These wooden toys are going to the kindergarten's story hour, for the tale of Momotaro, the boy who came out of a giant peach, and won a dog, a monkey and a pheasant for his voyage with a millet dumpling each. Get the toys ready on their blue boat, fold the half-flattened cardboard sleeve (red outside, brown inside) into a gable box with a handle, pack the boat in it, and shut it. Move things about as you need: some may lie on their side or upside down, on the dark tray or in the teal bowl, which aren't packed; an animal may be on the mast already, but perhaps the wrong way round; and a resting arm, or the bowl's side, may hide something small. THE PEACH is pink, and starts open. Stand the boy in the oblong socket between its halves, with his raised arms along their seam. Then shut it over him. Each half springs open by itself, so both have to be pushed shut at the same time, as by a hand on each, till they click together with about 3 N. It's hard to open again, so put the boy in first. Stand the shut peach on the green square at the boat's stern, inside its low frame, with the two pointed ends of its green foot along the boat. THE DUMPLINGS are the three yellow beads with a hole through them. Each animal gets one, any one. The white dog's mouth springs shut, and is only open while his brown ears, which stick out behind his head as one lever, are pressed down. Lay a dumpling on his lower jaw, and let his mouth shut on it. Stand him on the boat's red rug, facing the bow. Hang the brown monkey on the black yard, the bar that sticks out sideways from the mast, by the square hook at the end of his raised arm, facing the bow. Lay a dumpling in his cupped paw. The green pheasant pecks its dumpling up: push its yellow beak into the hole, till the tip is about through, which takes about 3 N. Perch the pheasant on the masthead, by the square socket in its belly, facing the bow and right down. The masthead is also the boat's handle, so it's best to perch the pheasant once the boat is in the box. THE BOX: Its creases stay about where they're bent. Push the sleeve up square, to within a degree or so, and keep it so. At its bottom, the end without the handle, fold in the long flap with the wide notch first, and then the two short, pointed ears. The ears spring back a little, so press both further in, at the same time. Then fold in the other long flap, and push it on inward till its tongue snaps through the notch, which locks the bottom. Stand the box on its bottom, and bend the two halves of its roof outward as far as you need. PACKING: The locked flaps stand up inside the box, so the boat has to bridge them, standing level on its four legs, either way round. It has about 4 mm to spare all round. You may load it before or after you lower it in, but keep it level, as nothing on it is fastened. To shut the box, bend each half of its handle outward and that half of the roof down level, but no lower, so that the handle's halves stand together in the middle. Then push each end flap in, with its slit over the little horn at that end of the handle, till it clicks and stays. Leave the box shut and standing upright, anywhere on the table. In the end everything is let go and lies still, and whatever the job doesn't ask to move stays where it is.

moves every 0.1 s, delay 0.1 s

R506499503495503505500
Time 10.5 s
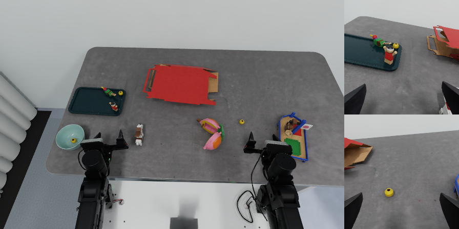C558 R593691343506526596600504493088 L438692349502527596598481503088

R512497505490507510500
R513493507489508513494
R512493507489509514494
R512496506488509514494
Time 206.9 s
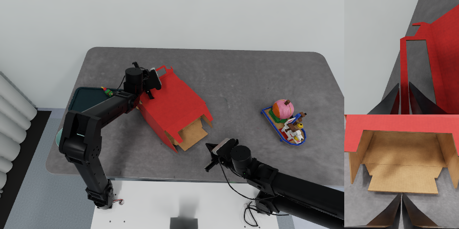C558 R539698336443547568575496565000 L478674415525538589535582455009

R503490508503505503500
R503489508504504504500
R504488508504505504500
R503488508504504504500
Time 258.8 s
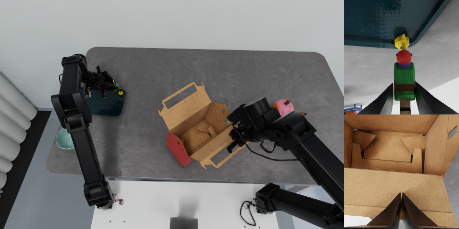C558 R557668332469588535572498569000 L435697415564571529472487595023

L503495500
L503495500
L502495500
L502495500
L503495500
L503495500
L502495500
L502495500
L502495500
L503495500
L502495500
L502496500
L502497500
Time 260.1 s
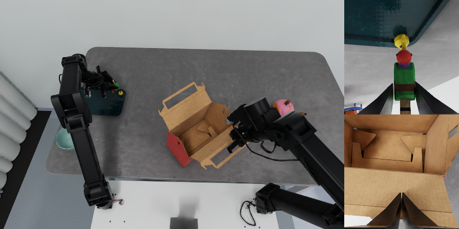C558 R557668332469589535572498569000 L435696415565571529472487595023

L502497500
L502497500
L502497500
L502497500
L502497500
L501497500
L501497500
L501497500
L501497500
R498498502500501499500 L504495503500496492490
R495497504499503499500 L506492505500493485490
R495497506499505498500 L506492507500491481490
R497497506498506498500 L505493508500491481490
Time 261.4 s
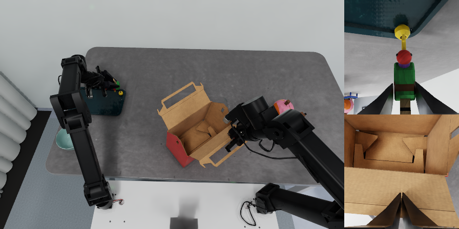C558 R555667333470589534573498569000 L437694416572561533464492593023

R498497506498506498500 L506497508500491481490
R498497506498506498500 L506502508501492481490
R499495504498504497500 L503502506501495488490
R501493502497503497500 L500499505501497495490
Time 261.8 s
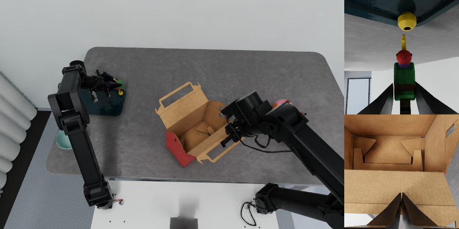C558 R553665335473591533576499565000 L439695418580545540454501589023

R503493500497502497500 L500498502
R503494500498502497500
R503494500498502497500
R503493500498502497500
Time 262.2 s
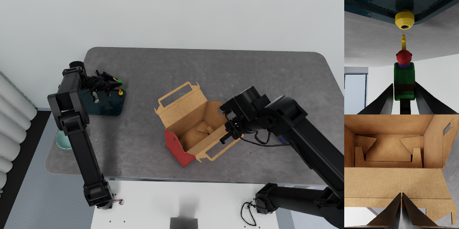C558 R553662335476592529577500564000 L439694418579544542453501588023

R503495500498501497500
R503498500
R502501501
R502501501
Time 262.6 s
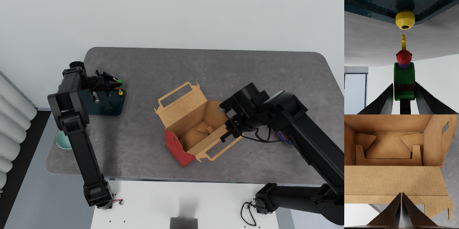C558 R553661334478594527577500564000 L439695418580544542453502588023

R502500502
R502500502
hold
hold
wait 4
